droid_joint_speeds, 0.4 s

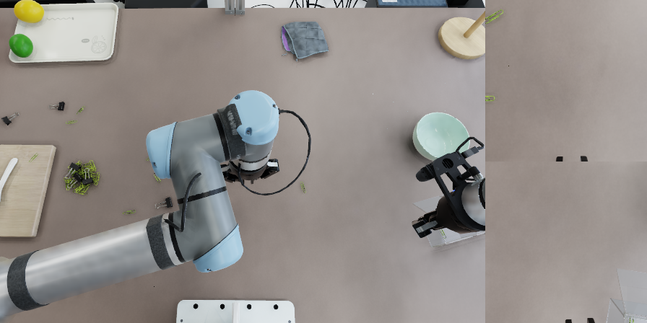R joints 30 -103 125 -71 110 44, 281 -401 112, 0 0 -100, 42 -91 0, 18. L joints -24 -144 -83 -86 -107 -79, 389 -27 85, 0 0 -100, 10 -99 0, 19. Camera 181 -11 785, 34 -1 -94, -1 -100 1

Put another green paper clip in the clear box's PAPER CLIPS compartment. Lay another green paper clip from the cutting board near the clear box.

[-0.15, 0.69, -0.20, -0.46, -0.09, -0.39, 0.80, -0.14, 0.59, -0.46, -0.10, -0.09, 0.40, 0.79]
